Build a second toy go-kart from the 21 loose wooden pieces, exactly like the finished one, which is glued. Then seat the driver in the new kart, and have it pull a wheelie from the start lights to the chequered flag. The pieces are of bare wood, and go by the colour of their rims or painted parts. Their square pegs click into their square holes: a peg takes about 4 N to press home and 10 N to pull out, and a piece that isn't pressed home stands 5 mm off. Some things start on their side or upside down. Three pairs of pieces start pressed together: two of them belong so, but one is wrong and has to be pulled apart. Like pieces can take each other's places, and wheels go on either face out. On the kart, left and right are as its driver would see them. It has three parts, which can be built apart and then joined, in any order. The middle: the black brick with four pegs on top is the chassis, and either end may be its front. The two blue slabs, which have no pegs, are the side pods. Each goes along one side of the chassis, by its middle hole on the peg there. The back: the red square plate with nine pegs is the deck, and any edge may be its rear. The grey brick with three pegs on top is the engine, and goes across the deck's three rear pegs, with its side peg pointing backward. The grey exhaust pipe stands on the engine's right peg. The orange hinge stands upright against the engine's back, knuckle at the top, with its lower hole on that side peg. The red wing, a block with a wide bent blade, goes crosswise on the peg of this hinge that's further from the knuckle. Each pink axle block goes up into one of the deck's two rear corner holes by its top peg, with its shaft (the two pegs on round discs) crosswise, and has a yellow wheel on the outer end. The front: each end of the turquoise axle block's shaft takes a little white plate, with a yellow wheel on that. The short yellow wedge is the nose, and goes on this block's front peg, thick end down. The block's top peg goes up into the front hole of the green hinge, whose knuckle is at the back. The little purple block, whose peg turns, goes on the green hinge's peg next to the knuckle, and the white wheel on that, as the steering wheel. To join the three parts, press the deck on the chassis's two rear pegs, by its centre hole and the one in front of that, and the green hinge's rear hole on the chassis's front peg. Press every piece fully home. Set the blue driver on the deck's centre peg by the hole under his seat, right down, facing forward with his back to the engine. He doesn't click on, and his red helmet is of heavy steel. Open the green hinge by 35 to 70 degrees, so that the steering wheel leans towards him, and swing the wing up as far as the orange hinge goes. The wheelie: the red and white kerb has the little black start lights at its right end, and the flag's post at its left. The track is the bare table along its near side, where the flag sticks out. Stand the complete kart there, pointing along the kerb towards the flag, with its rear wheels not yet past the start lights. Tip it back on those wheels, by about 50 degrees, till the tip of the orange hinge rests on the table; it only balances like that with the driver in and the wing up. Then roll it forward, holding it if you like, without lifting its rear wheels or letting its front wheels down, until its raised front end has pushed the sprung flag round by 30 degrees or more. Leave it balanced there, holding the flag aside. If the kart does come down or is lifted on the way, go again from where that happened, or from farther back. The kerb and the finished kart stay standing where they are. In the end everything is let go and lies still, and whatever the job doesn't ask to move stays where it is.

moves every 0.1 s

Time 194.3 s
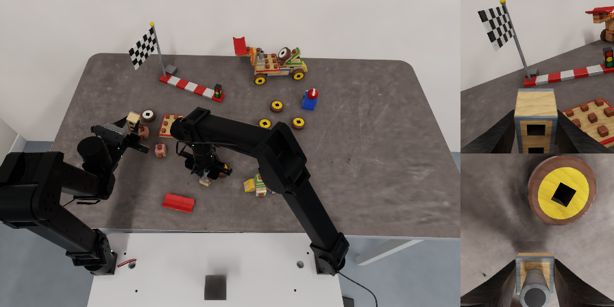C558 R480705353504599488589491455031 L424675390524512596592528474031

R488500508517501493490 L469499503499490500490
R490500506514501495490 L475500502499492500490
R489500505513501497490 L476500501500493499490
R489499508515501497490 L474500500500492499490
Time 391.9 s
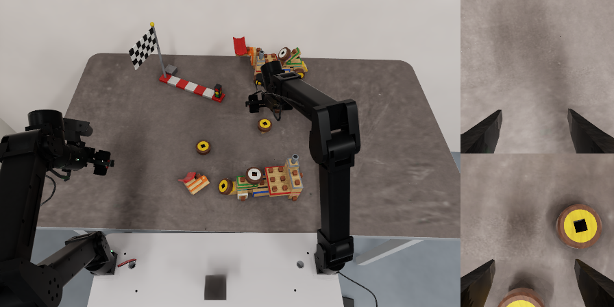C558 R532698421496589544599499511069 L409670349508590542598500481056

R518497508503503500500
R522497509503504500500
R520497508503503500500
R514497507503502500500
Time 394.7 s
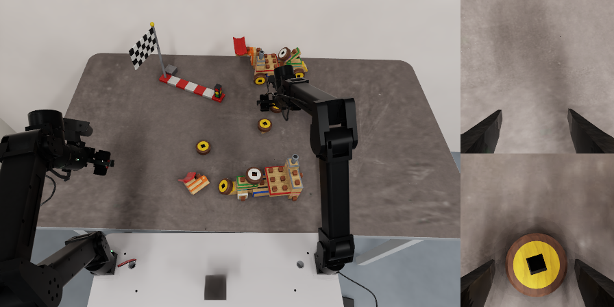C558 R544710432498587549600499505069 L409670349508590542598500481056

R501503504
R501501503500501500460
R501500502500501500460
R501501500500501500460
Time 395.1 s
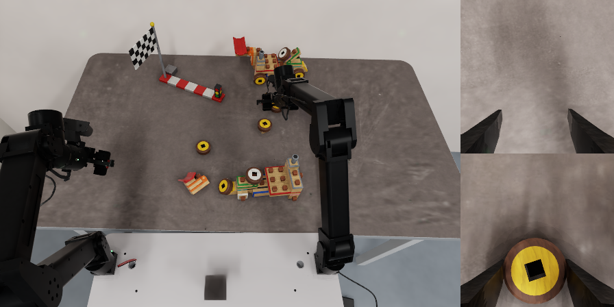C558 R544710433498587549600500505052 L409670349508590542598500481056

R501501499500501500460
R500501500500501500460
R501501500500501500460
R501495500
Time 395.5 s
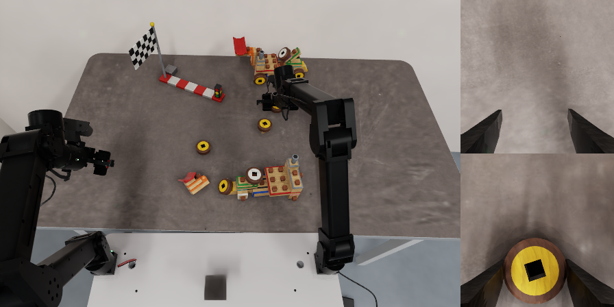C558 R544710433498587549600500505052 L409670349508590542598500481056

R500490500
R500482500
R500475500
R500475500
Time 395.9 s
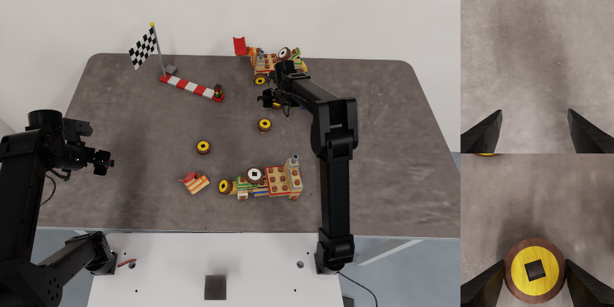C558 R544704433498587549600500504052 L409670349508590542598500481056

R500480500
R500489499
R500495499
R500496500
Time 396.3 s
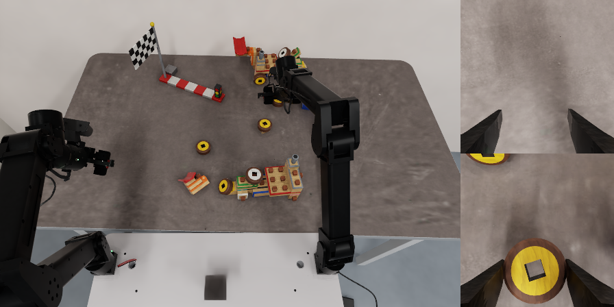C558 R544701433498587549600500504052 L409670349508590542598500481056

R500496500
R500496500
R500496501
R500497500
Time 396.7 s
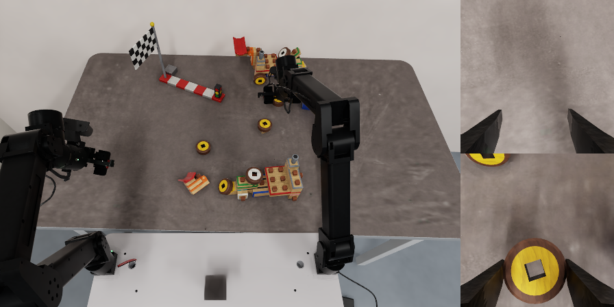C558 R544701433498587549600500504052 L409670349508590542598500481056

hold
hold
hold
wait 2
R495495497
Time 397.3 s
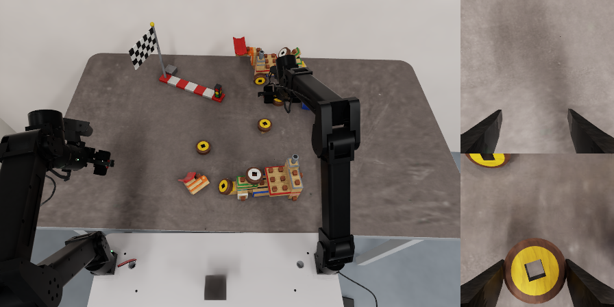C558 R544700433499587549600499504052 L409670349508590542598500481056

R490489495
R479489488
R471492483499500500490
R475496485
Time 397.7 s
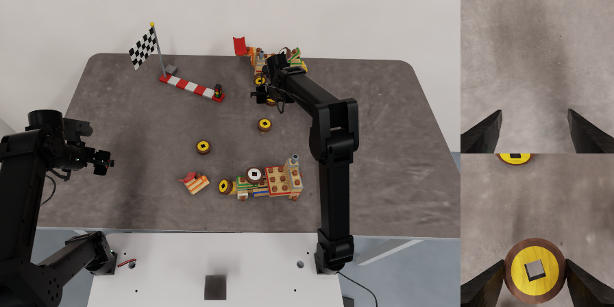C558 R535696428498587549600499505052 L409670349508590542598500481056

R477498483
R477498480
R475496481499501501490
R472497480
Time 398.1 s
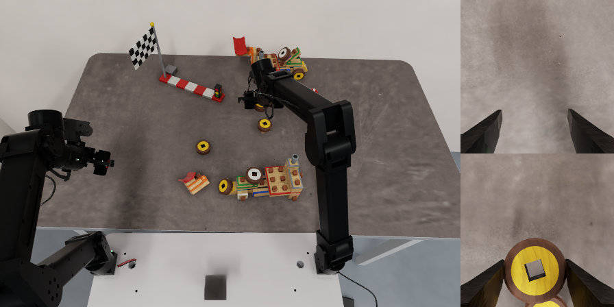C558 R525694420498588548600500505052 L409670349508590542598500481056

R475500477
R477501477
R476502477
R476503476
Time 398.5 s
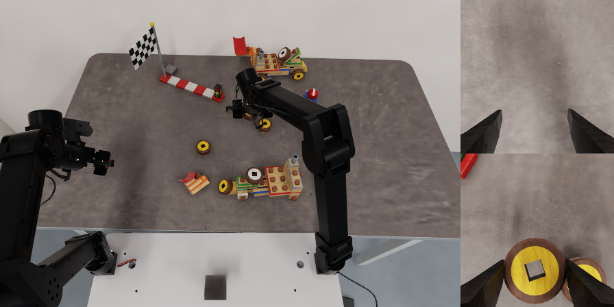C558 R516695410498588547600500505052 L409670349508590542598500481056

R478503477
R480505476
R480507474
R482508475
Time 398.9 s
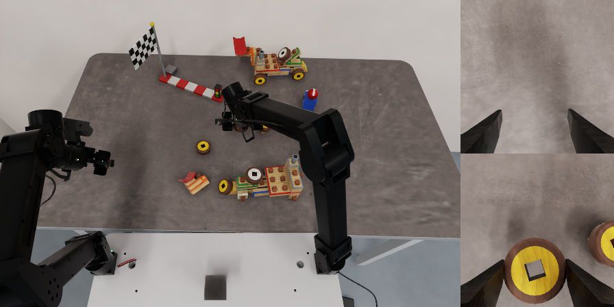C558 R507698399498588547600500505052 L409670349508590542598500481056

R483509475502501500490
R485510475
R488510477
R492506486
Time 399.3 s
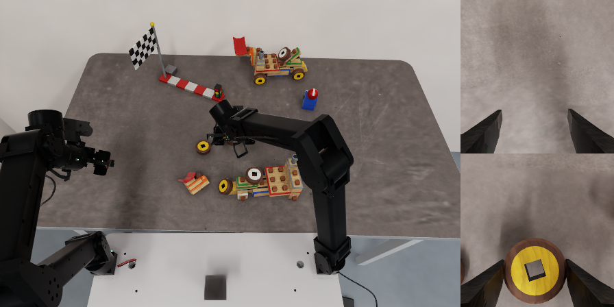C558 R502702389498588548600500506052 L409670349508590542598500481056

R496508492
R498510495
R498512494502501500490
R498511495
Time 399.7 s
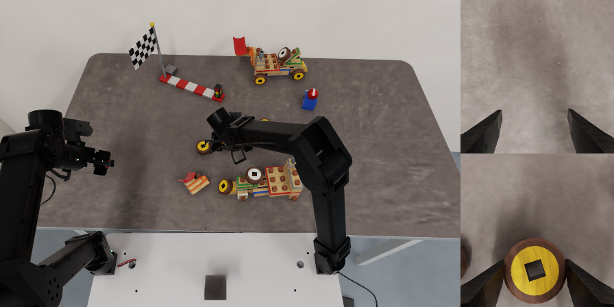C558 R500705386497587549600500505052 L409670349508590542598500481056

R499509496
R500505499
R501506500
R501508501
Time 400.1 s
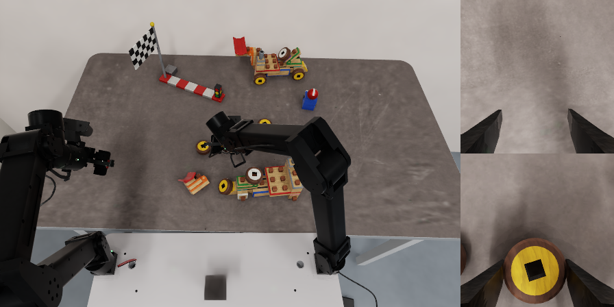C558 R500707385497587549600501505052 L409670349508590542598500481056

R501510500
R501510500
R501507501
R502504501
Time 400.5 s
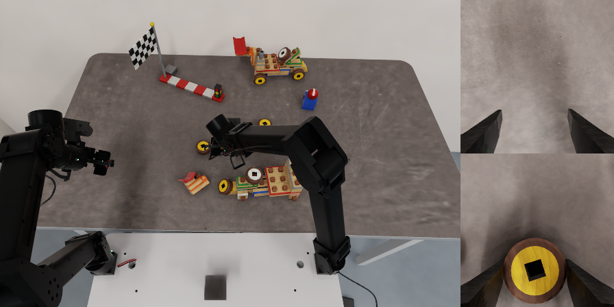C558 R500710385497587549600501505052 L409670349508590542598500481056

R502502501
R502502500
hold
hold
hold
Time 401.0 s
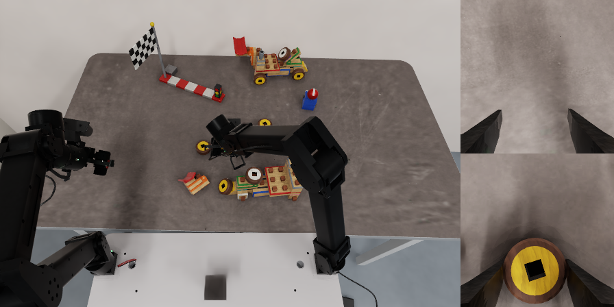C558 R500710385497587550600500504052 L409670349508590542598500481056

hold
R500500500500500500514
R500500500500500500514
R500500500500500500511
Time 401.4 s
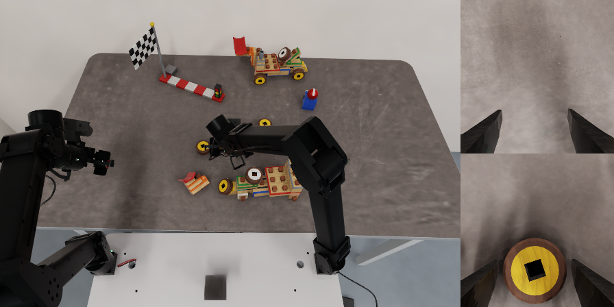C558 R500710385498587550600500504063 L409670349508590542598500481056

hold
hold
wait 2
R500491494 L504497506499498498500
R500481489 L507494511498496495500
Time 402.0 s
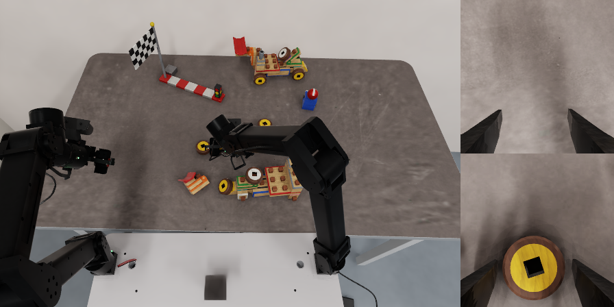C558 R500708384498587550600500504064 L410670350509591541598498481056

R504471486498495496500 L512492518496492491500
R508468485496490493500 L517490522494490488500
R512470487494485490514 L522490526493488486509
R512473488493482489514 L524492526492487486509
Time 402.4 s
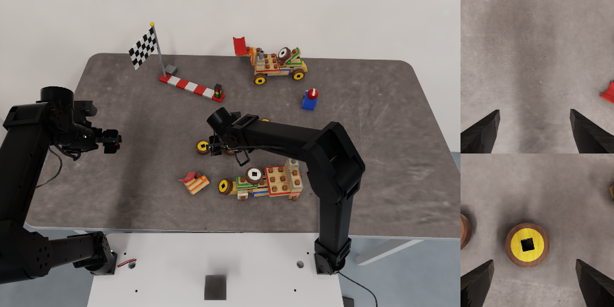C558 R503696380499589546598492517074 L416666360517592536598484494062

R508485491495487493507 L516495516494490491505
R508486491495487494511 L517497515493490491508
R510481490494485493510 L522497521491489490507
R508483493495488494505 L518498516493491492500
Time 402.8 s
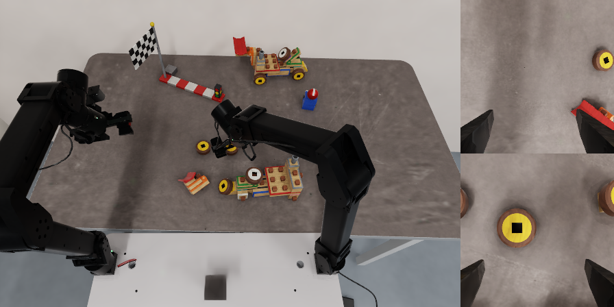C558 R507690377501591541593484534087 L423665368524592531596472507071

R508484492495487494500 L519500515492491492500
R511484489493484493500 L524500519490489491500
R509485491495487495500 L520502515492491493500
R508486490495487496500 L520503513491490493500
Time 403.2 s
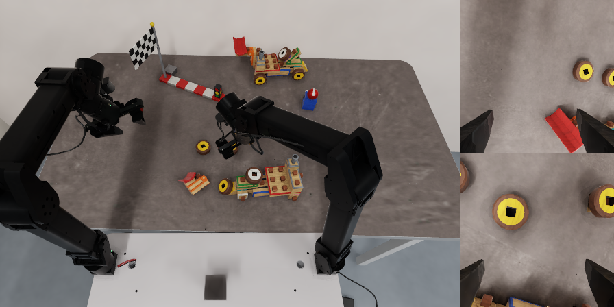C558 R511685374502593536584479549087 L431665374530592525591465521071

R510486487494484495500 L525503517490489493500
R508487490495487496500 L522504514491492494500
R508489489495487496500 L523506512490491495500
R510490487493484496500 L526508514488489494500
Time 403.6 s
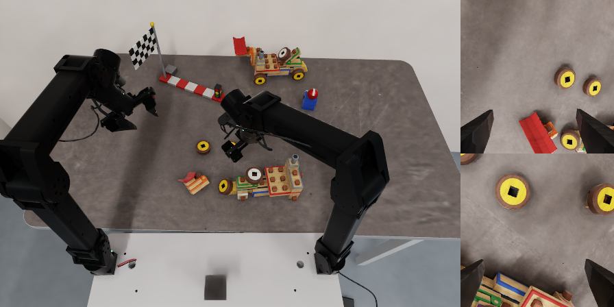C558 R514681371503595532575477562087 L438666380534592520586461533071

R509490489494487497500 L523508511490491495500
R508492488494486497500 L524509510490491496500
R509493486494484497500 L528510512488489496500
R508494488494487498500 L525511509489491496500
